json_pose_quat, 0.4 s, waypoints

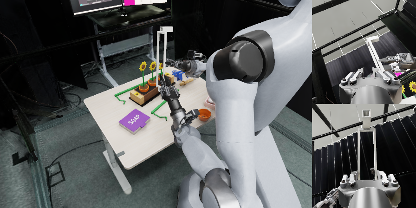R 437 115 332, -3 89 46, 97 14 -20, 56. L 346 177 320, 87 -19 46, 5 -89 -45, 27. Camera -252 611 825, 62 -41 -67, -56 -83 -1
{"right": {"position": [0.437, 0.115, 0.332], "rotation": [0.678, -0.403, -0.329, -0.520], "gripper": 0.056}, "left": {"position": [0.346, 0.177, 0.320], "rotation": [0.139, -0.482, 0.189, -0.844], "gripper": 0.027}}

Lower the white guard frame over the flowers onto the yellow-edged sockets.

{"right": {"position": [0.436, 0.133, 0.354], "rotation": [0.706, -0.362, -0.281, -0.540], "gripper": 0.015}, "left": {"position": [0.346, 0.177, 0.319], "rotation": [0.139, -0.483, 0.190, -0.844], "gripper": 0.026}}
